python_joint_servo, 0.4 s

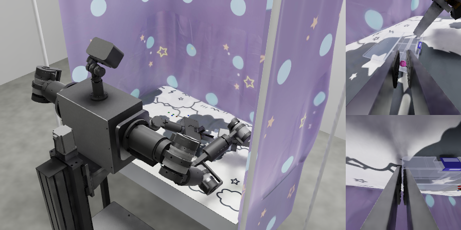R joints 139 -96 -71 -61 1 79 144, 601 -265 28, 53 21 -82, -39 92 -1, 2. L joints 23 110 36 -34 13 16 -111, 553 -145 40, 67 -61 -43, -72 -68 -15, 9. Camera -773 -1010 1260, 63 53 -56, 64 -76 0
right.servo_j([2.433, -1.669, -1.241, -1.072, 0.020, 1.379, 2.514])
right.gripper.move(0.002)
left.servo_j([0.402, 1.925, 0.623, -0.596, 0.225, 0.275, -1.941])
left.gripper.move(0.009)

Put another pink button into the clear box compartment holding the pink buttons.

right.servo_j([2.440, -1.663, -1.237, -1.063, 0.023, 1.380, 2.509])
right.gripper.move(0.000)
left.servo_j([0.392, 1.940, 0.644, -0.608, 0.178, 0.297, -1.921])
left.gripper.move(0.005)
